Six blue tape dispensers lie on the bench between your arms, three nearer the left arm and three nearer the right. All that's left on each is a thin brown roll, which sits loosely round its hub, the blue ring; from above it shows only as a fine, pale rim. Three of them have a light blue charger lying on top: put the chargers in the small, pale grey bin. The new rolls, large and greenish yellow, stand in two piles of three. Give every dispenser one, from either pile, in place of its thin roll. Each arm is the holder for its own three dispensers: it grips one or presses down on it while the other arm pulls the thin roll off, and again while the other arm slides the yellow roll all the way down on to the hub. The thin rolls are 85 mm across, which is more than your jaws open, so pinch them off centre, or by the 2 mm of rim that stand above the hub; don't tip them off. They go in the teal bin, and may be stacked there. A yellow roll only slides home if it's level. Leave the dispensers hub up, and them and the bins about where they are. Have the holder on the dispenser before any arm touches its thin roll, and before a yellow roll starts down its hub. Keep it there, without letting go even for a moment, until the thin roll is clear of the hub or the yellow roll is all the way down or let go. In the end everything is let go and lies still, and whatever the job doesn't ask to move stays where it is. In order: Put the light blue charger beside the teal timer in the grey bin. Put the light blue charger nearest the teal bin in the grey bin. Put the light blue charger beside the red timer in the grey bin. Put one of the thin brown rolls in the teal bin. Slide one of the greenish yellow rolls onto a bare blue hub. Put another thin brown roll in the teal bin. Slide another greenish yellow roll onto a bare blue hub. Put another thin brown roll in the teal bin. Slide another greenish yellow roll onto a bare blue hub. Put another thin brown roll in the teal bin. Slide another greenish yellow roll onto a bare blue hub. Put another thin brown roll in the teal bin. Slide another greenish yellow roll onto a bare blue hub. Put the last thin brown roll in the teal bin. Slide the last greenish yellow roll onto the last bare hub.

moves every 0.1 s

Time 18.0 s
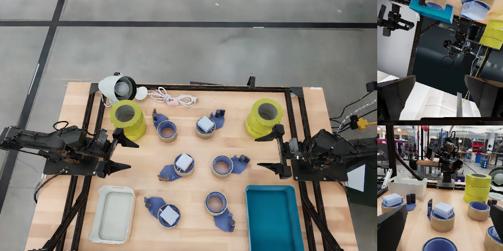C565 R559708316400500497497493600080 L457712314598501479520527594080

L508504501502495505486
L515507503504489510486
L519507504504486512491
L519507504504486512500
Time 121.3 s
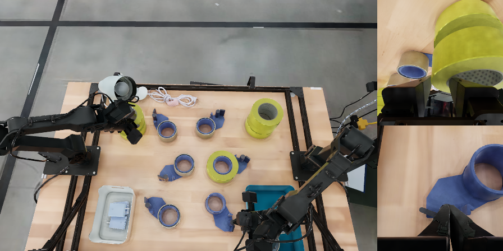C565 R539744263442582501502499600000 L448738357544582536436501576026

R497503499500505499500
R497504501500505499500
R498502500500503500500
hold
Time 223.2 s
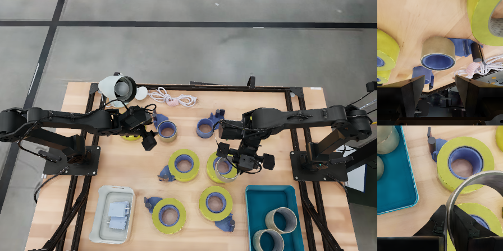C565 R547720298488587452403500524005 L465739352555577532449502586049

R510497483500495500496 L477507506499495502500
R513498484499495500496 L478509506499495502500
R519499481499493500496 L472511507498494502500
R523499478500491500496 L466515509498492503500
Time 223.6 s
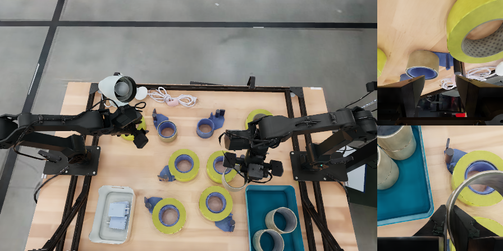C565 R553719291492587451401500515005 L454743355550579535441502581049

R526501479500491500496 L475517506498493503500
R530504481500491500496 L484518503498495502500
R526505485500492499496 L490515502499497501500
R525509487500495500496 L495508501
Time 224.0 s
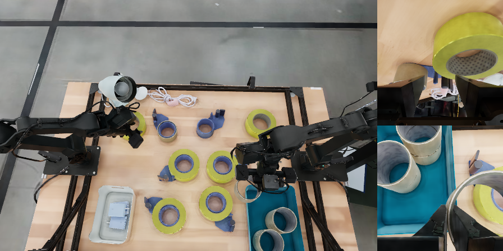C565 R564720284498587450400500504005 L448748356546581536436502577049

R528513489500497500496 L499502500
R526513491
R524517494
R524523495
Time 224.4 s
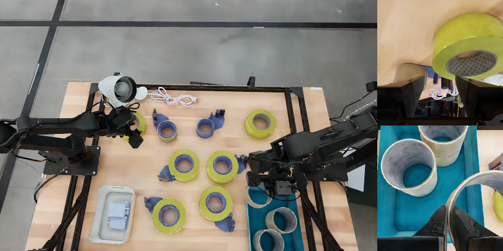C565 R575726281499587450400500502005 L448749356546581536436502577049

R521521496
R515524498
R512530498
R509526498
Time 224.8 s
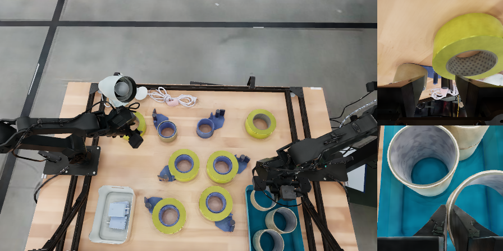C565 R581736280499587450400500502005 L448748357546581536436502577049

R505523498
R502522498
R502517499
R501514499
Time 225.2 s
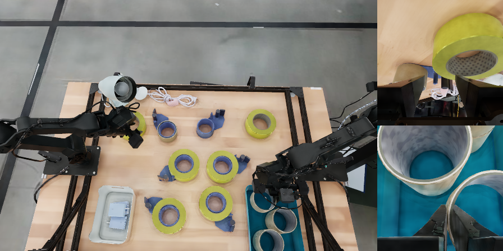C565 R582744279499587450400500502005 L448748357546581536436502577049

R500514498
R501515499
R501510499
R501508499
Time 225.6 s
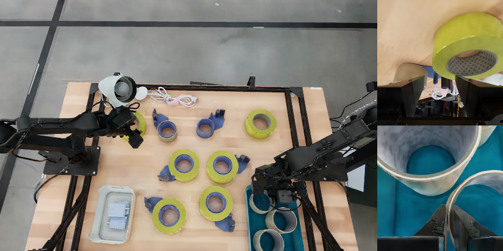C565 R582749279499587450400500502005 L448748357546581536436502577049

R501508500
R501507500
R501506500
R501506499
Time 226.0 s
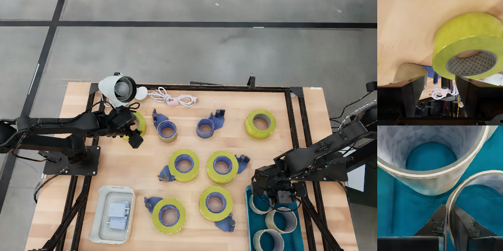C565 R583751279499587450400500502005 L448748357546581536436502577049

R500505500
R500505500
R501504500
R501503500
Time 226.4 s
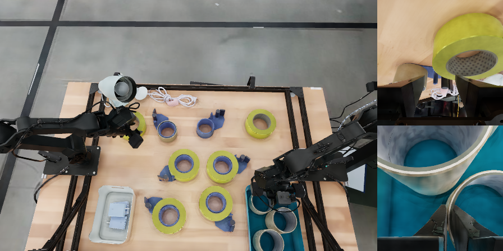C565 R583753278499587450400500502005 L448748356546581536436502577049

hold
hold
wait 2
R500500500500500500518 L500508500
R500500501500500500518 L501514500500499501500
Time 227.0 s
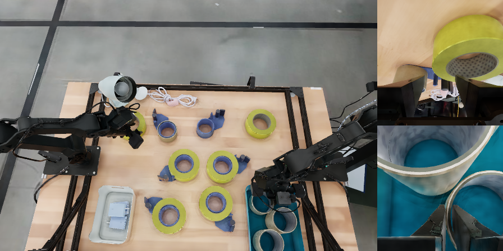C565 R583753278499587450400500502013 L448750356545581536436502577049

R500500500500500500514 L500518500
L500518500
R501490500 L500511500
R500480500 L500503501
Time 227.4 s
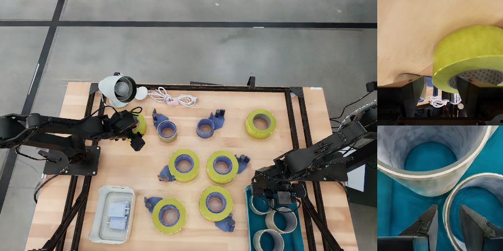C565 R583751278498587450400499502021 L448756356545582536435501576049

R499471500 L500500500500500500460
R501470500 L500500500500500500460
R497475507500503500515 L500500500500500500464
R494482513499506500515 L500500500500500500475
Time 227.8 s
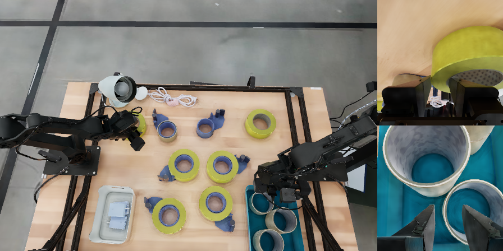C565 R582740280498587450400500505030 L448756356545582537435501576026

R487490524499510500510 L500500500500500500475
R484496530499511500500 L500500500500500500475
R484498531500511500500
R485499530499511500500
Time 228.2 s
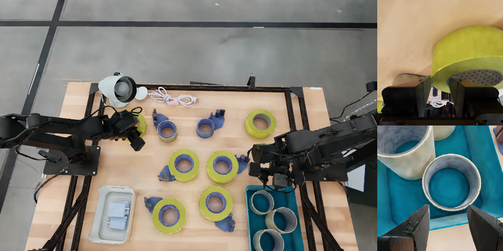C565 R576738291490586450402501520036 L448756356545582537435501576026

R484500532499511501500
R483500534499512501500
R489500522500507501500
R489500522500507500500 L500493500
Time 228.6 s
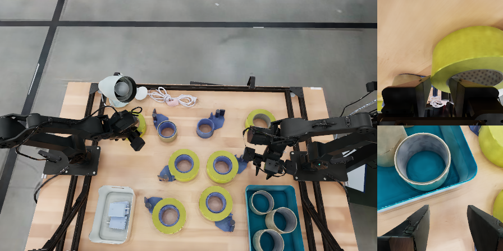C565 R570739301483586451406500533036 L448755356544582536435501576026

R486500527499509500500 L500486500
R483500534499512501500 L501481501
R489500522500508501500 L502486501
R489500523500508500500 L501486501
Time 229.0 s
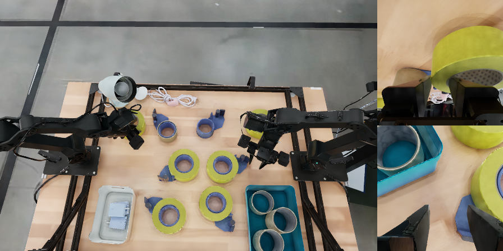C565 R564739312476585453411500545036 L448751356544582536435502576026

R486500528499510500500 L501483501
R483500534499512501500 L501480501
R489500522500507501500 L501486501
R489500522500507501500 L501493501
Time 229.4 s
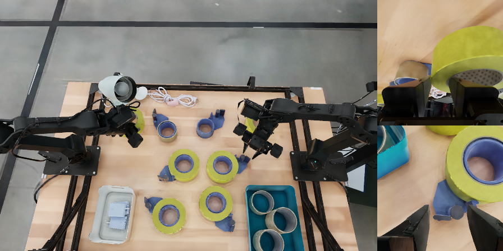C565 R559739322470585456417500556036 L448745356544582536435501576026

R486500528499510500500 L501498501
R483499535499512501500 L501498501
R489499522500508501500 L501498501
R489499522500508501500
